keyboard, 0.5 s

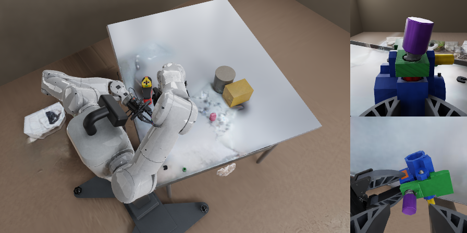R -89 965 602, -26 96 -6, 54 10 -84, 41. L -122 1081 605, 76 25 -60, -63 4 -78, 25. Camera 1199, 0 86 51, 100 0 0

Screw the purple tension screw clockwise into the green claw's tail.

R> a6 f7 s5 i4 q1 l4 L> x25
